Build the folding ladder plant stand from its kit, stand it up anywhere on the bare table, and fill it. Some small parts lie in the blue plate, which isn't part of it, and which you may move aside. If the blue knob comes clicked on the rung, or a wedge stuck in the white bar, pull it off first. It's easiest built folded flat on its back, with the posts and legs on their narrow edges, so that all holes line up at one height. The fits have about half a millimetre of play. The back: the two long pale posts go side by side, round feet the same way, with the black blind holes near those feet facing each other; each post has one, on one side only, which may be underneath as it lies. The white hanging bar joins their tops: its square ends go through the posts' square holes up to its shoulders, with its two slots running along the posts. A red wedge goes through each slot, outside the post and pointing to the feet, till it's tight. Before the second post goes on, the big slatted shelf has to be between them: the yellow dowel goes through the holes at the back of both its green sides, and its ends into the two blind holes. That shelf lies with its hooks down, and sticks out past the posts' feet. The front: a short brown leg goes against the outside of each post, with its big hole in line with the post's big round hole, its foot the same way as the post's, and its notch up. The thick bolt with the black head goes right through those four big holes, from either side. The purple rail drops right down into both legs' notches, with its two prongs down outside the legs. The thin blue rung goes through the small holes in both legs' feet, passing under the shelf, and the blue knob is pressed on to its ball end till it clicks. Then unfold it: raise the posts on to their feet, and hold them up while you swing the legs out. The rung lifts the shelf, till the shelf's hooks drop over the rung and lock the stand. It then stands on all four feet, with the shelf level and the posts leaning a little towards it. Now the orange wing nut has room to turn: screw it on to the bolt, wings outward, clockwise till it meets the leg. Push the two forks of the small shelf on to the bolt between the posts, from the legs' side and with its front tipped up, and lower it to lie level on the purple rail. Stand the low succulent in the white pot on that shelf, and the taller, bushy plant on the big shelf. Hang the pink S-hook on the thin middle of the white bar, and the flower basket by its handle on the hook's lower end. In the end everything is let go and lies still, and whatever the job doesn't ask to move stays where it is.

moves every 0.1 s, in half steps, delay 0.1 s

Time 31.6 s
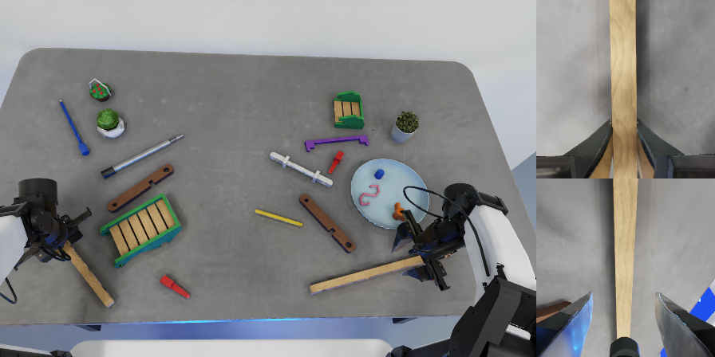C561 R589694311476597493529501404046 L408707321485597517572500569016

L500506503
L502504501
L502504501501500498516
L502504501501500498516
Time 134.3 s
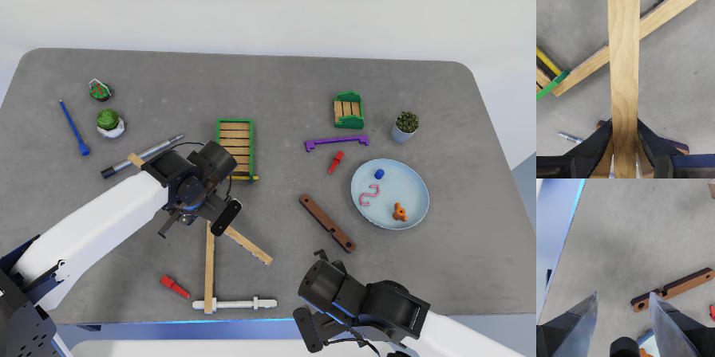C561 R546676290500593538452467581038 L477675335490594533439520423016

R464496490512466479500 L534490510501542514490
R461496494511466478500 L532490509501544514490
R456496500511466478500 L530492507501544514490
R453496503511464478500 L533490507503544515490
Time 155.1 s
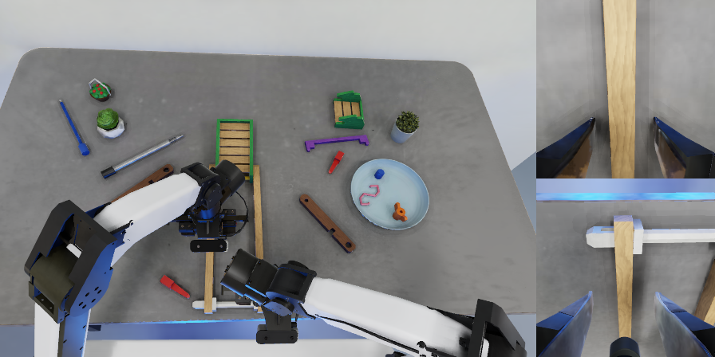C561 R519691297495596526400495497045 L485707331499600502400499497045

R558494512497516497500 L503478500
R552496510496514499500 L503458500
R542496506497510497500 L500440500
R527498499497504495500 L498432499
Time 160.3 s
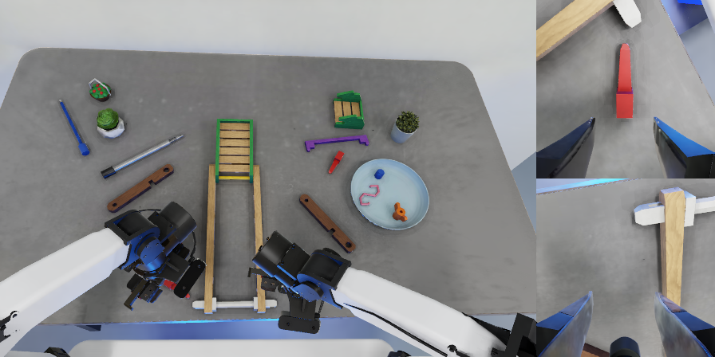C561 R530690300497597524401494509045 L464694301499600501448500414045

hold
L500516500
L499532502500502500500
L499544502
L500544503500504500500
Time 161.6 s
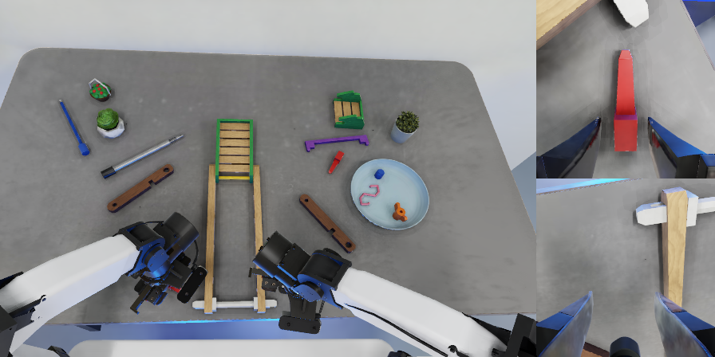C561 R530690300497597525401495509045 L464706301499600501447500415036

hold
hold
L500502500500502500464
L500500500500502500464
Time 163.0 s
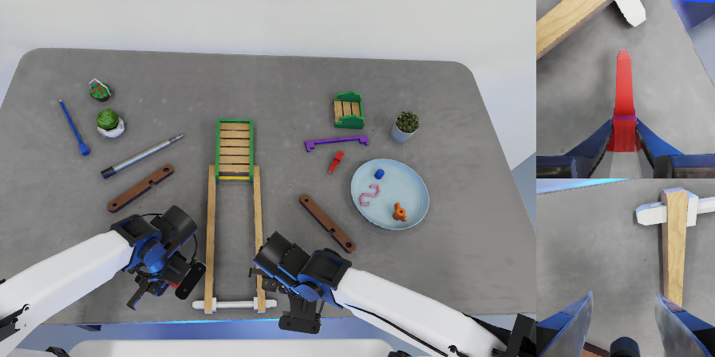C561 R530690300497597525401495509045 L464699301499600501447500415016

L497500497
hold
hold
R513492506500506503500 L501492496500492500490
R526486509499512504500 L505486491500484500490
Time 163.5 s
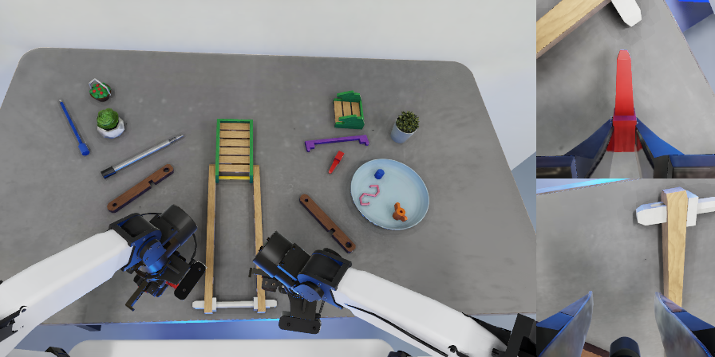C561 R530690301497597525401495510045 L464698301499600500447500415016

R539480512499520507500 L510478485498472499490
R545478512498522509500 L511472481498462499490
R539482509496518507500 L512470479498456499490
R529486506498514506500 L512472476498454499490
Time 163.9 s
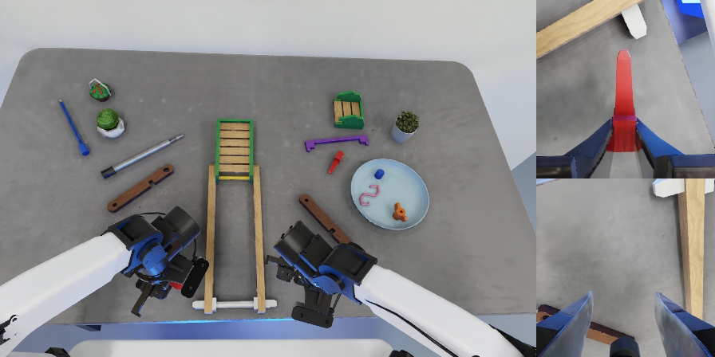C561 R538686303497596526403491521045 L466694298499600500462500407016

R498498512493502502500 L512476476498454499490
R476508519490492499500 L514478477498452499490
R452518533486482498500 L514482477498454499490
R441520539484478497500 L512486479500456500490
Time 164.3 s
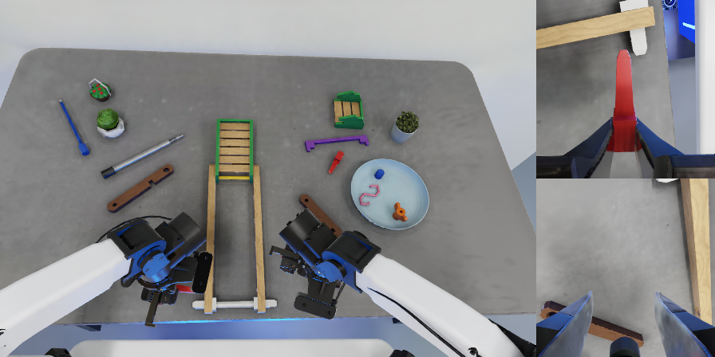C561 R538686306497598522403492523045 L468689294499600500489500401016

R453516531487482500500 L509492486500468500490
R454516530486480498500 L509494489500470500490
R446518536484478497500 L510494488500468500490
R449520533484480497500 L510494488500470500490
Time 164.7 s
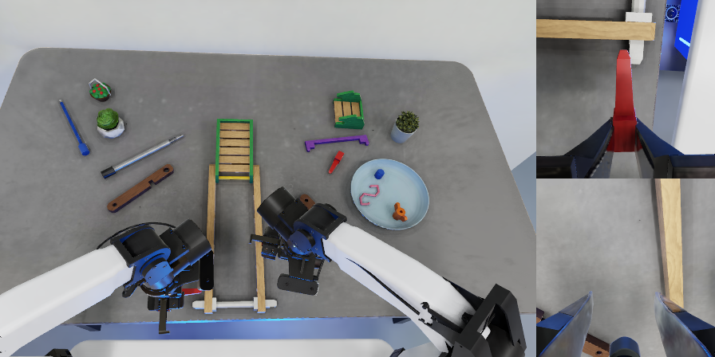C561 R528689314497599514401495511045 L470688290499600499509499400016

R452522533483480496500 L512496486501464498490
R449522536481478495500 L513498485501458498490
R456522528484480494500 L513498482501454498490
R470516517485484496500 L514500480500452500490
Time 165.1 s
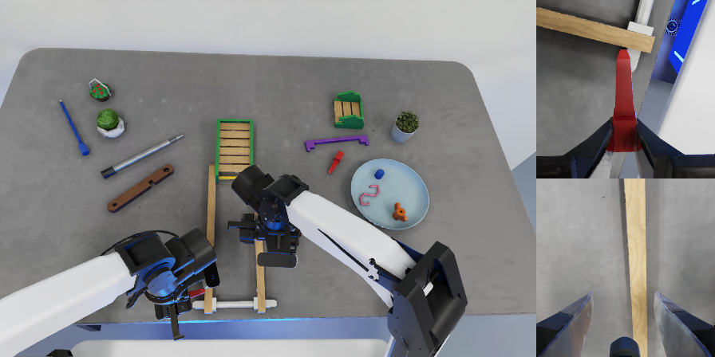C561 R518692322498600505400499499045 L472687287499600499531499405016

R486510504491490498500 L512500479500452500490
R495508496493496499500 L512500479500452500490
R499506494 L513502482500452500490
R500506497 L513502482500452500490
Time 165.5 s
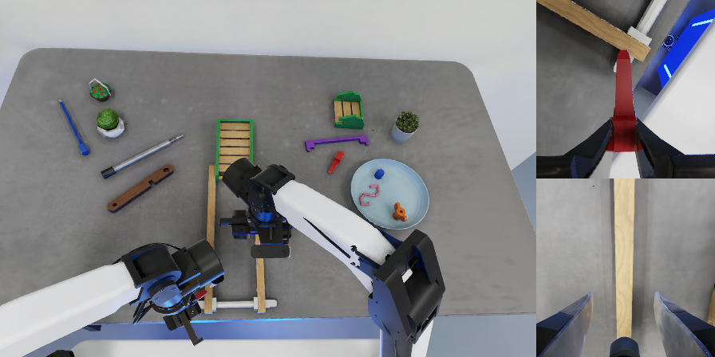C561 R516693324500600501400500494045 L475687282500600498556499417016

R500506497 L514504480500452500490
R500506497 L514506480500452500490
R500506497 L514510480500452500490
R500506497 L514512480501452498490
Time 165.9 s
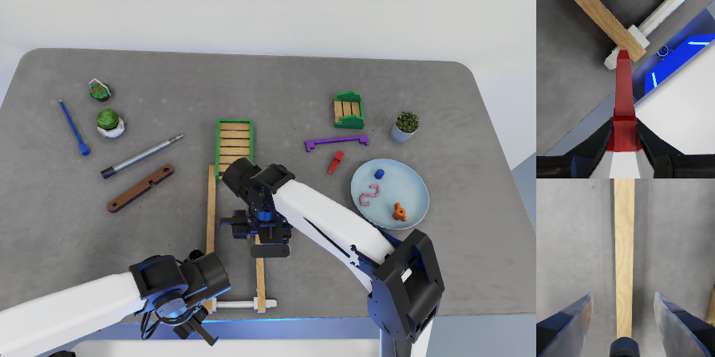C561 R516693324500600501400500494045 L478688278499600498577499436016

R500506497 L515516482501452498490
R500506497 L517520483501452498490
L517524483501452498490
L515528482501452498490
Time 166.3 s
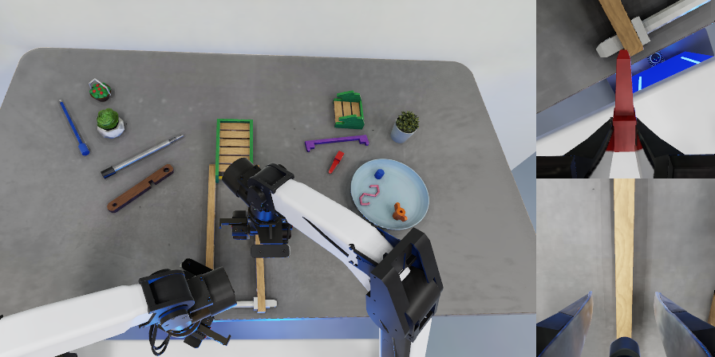C561 R516693324500600499400500494045 L481691274500600497591499460016

L516530484503452500490
L516534484503452500490
L513536490503462500490
L508534496504474498490
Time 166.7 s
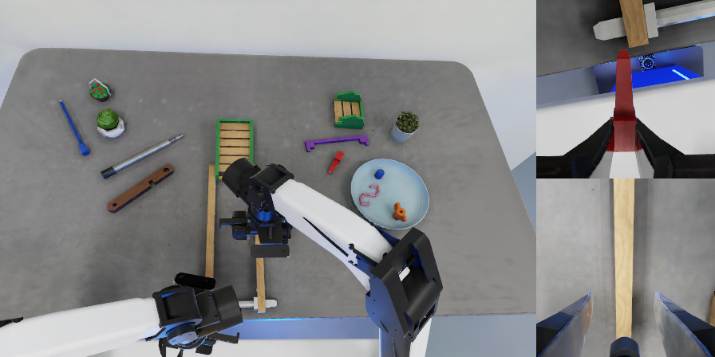C561 R516694324500600499400500494045 L483697270500600497599500486016

L507530501504484498490
L506524502504488498490
L505520504503494500490
L502518504
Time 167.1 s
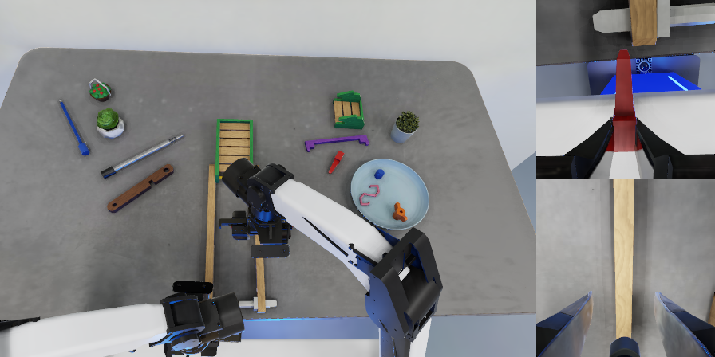C561 R516694324500600499400500494045 L485702269501600497600499496016

L499518504
L499518504
L501518506
L501512506
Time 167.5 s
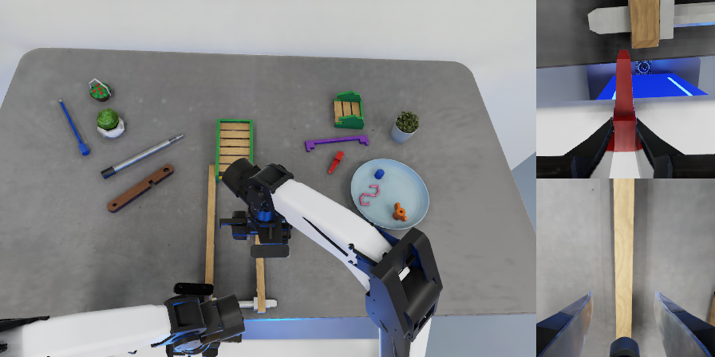C561 R516694324500600499400500494045 L485705269501600497600499496016

L501506506
L499502504
L499502504
L499502504
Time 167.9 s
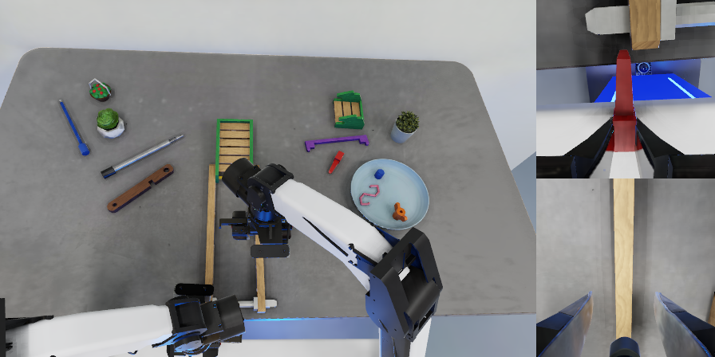C561 R516694324500600499400500494045 L485706269501600497600499496016

L499502504
L499502504
L499502504
L498502506
L499500504
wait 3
R501516498
R500532497
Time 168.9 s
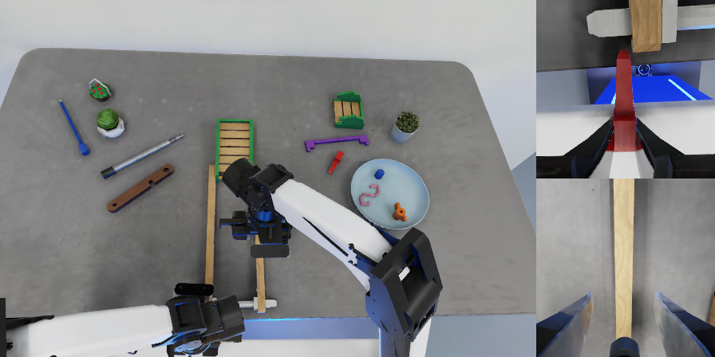C561 R516694323500600499400500494045 L485706269501600498600499496016

R500538497
R497534500
R497526500
R497520500502498501500
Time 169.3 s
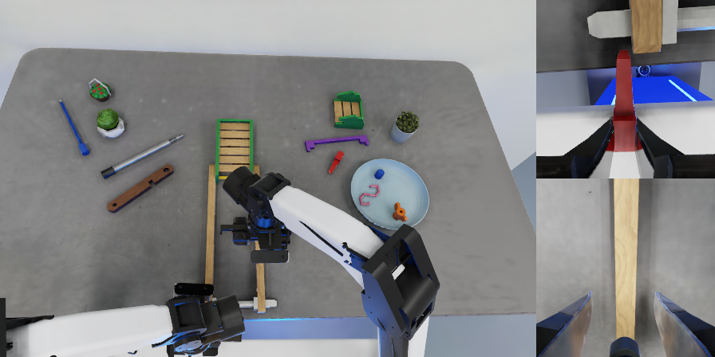C561 R516701323500600499400500494045 L485706269500600498600499496016

R499516502
R499516502
R499512502
R500512500
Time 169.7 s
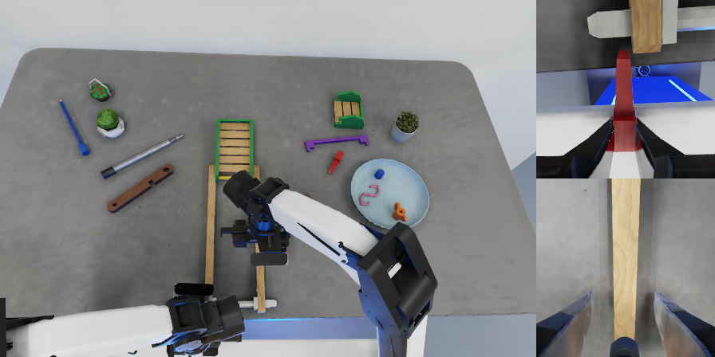C561 R516704323500600499400500493045 L485706269500600498600499496016

R500514500
R500514500
R499506502500500500491
R500502500500500500491
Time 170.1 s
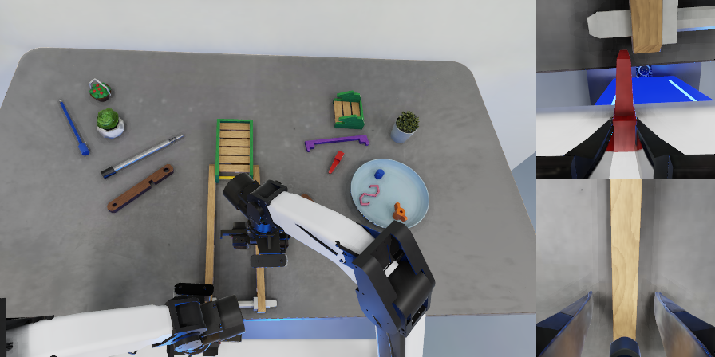C561 R516706323500600499400500493044 L485706269500600498600499496016

R500500500500500500494
hold
hold
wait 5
R500500500500500500463
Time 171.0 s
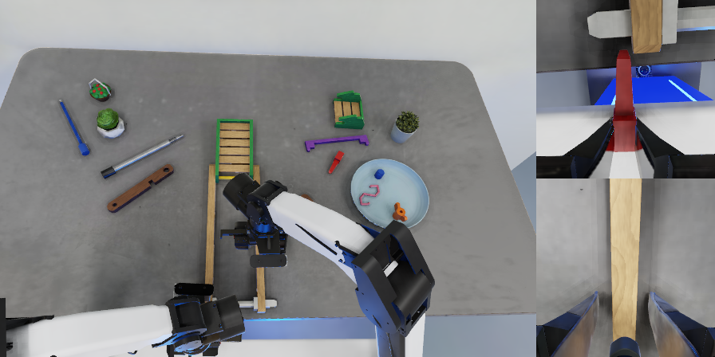C561 R516706323500600499400500493037 L485706269500600498600499496016

R500500500500500500463
R500500500500500500477
R500500500500500500485
R500500500500500500485
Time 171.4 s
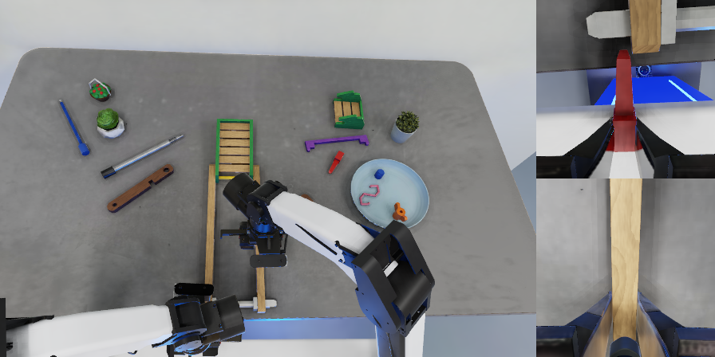C561 R516706323500600499400500493016 L485706269501600498600499496016

R500500500500500500485
hold
R500502500
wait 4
L497500500
L497500500500502500490
hold
L497500500500504500490
hold
hold
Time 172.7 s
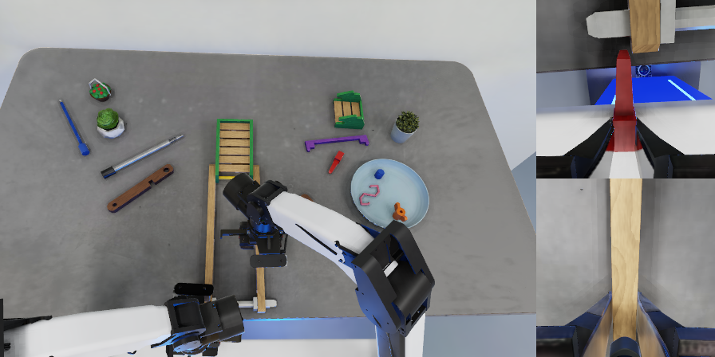C561 R516706323500600499400500493016 L485706269501600498600499495016

L498500506
L498500512
L500500513
L501500514
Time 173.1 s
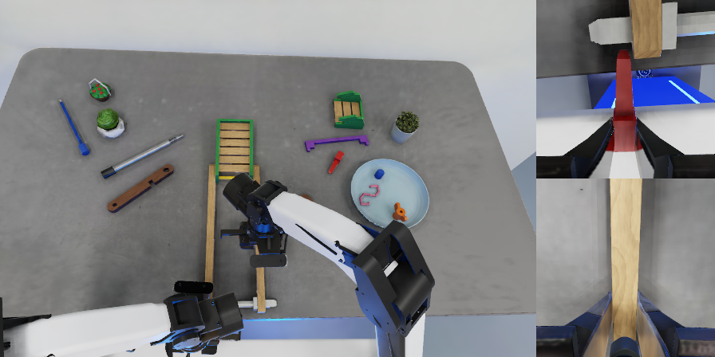C561 R516706323500600499400500493016 L484706270501600498600499495016

L501500514
L501500514
L503498518
L504498524
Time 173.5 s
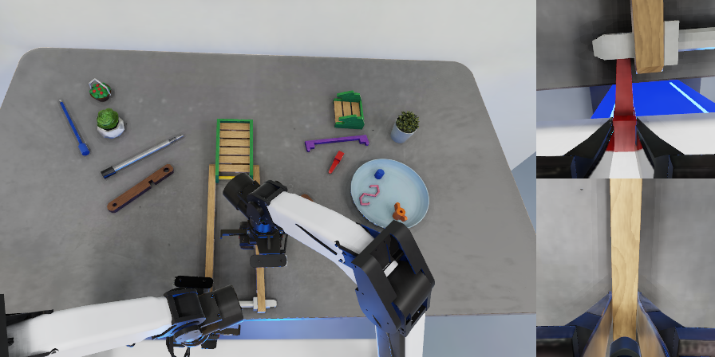C561 R516706323500600499400500493016 L484706273500600498600499495016

L504498524
L504498524
L504498524
L504498524
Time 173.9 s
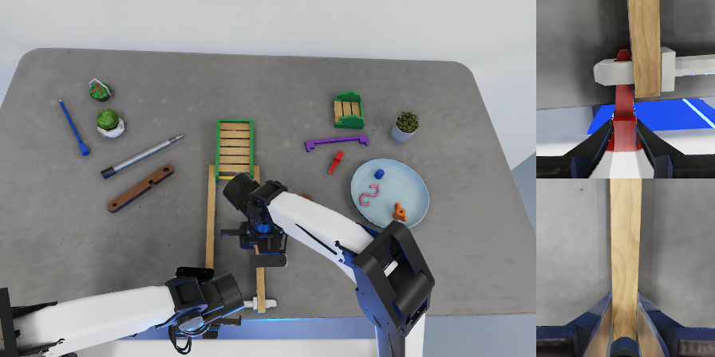C561 R516706323500600499400500493016 L484706278501600498600499495016

L503498515
L504498514
L502498517
L502498523
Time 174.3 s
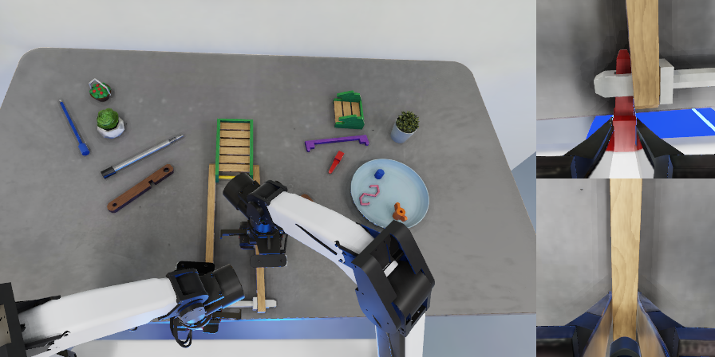C561 R516706323500600499400500493016 L484706279501600496600499495016

L501500527
L501500533507502501490
L503500531510500501490
L503500528511500499490
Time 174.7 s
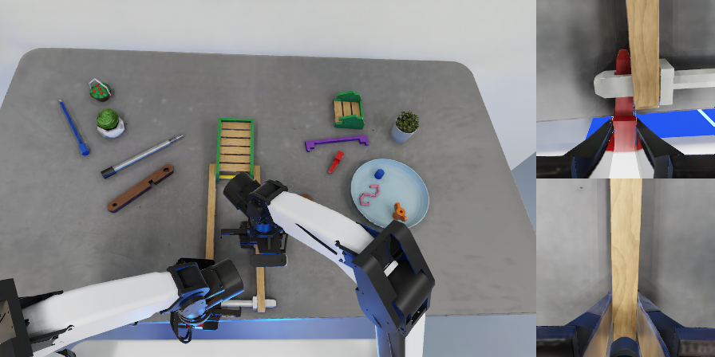C561 R516706323500600500400499493016 L484706280500600493600499495016

L503500528511500499490
L503500528511500499490
L504500527511500499490
L504500527513500500490
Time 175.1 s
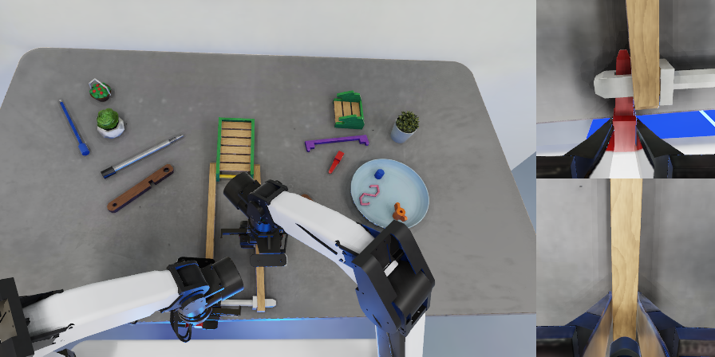C561 R516706323499600500400499494016 L484706280500600493600499494016

L504500527513498500490
L504500527513498500490
L504500527511500499490
L504500527511500499490
L504500527513498500490
L504500527513500500490
L504500527513498500490
L505500519513498500490
L504500514513500500490
L505500512511500499490
L505500507508500499490
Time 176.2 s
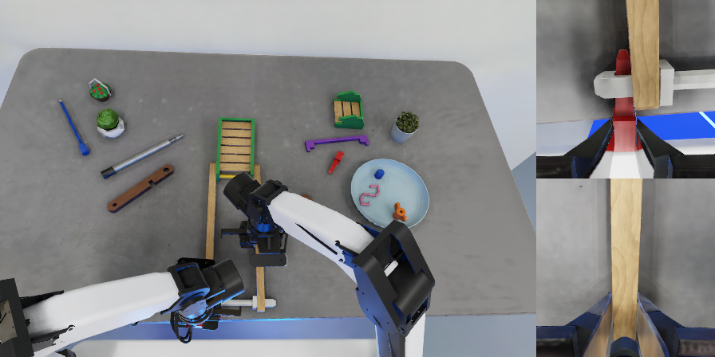C561 R516706323499600500400499494016 L484706280500600494600500494016

L504498501507500498490
L504498501507500498490
L504498501504500498517
L504500501501500498517
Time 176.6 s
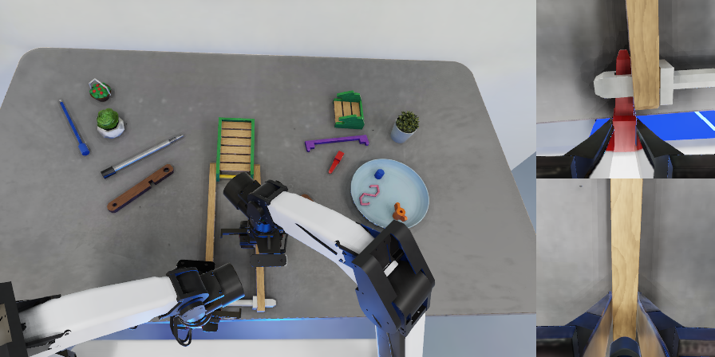C561 R516706323500600500400500494016 L484706280500600498600500494016

L504500501501500498514
hold
hold
hold
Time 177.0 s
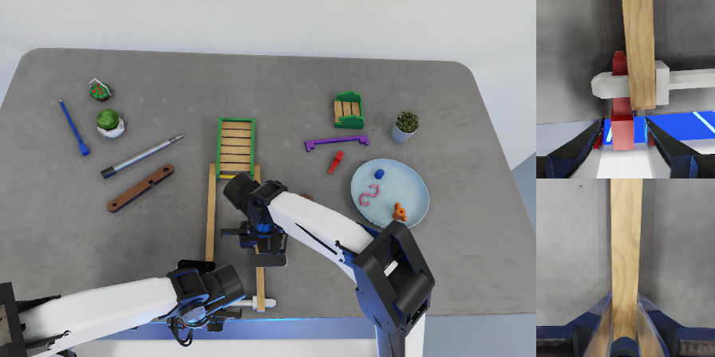C561 R516706323500600500400500493016 L485706280501600498600499494031

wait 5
L498504499500500500468
L495508496500500500468
L495506496500500500482
L500504497498500499485
